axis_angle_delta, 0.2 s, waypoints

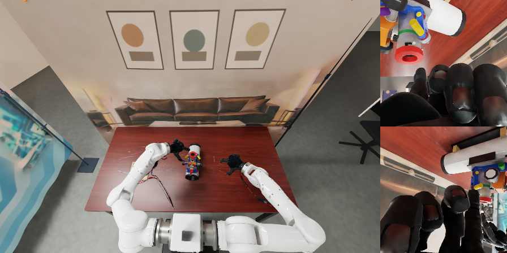R 411 -247 247, -13 41 -90, -94 -34 -2, 73, tips -78 -108 163, -52 -199 171, -30 -151 102, -14 -149 95, -2 -130 70. L 494 68 272, -17 -33 -93, 84 -54 3, 73, tips -57 113 204, -34 196 198, -1 133 118, 2 131 100, 14 126 83. Camera -71 -30 1282, 63 4 -77, 4 -100 -2

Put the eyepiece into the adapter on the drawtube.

right position: 0.0 0.0 0.0; gripper: 7.5; thumb: 0.0 0.0 0.0; index: 0.1 0.1 0.0; little: 0.0 0.0 0.0
left position: -1.5 3.8 -0.6; rotation: -0.01 0.19 0.98 2.5; gripper: 7.5; thumb: 0.0 0.0 0.0; index: 0.0 0.0 0.0; ring: 0.0 0.0 0.0; little: 0.0 0.0 0.0
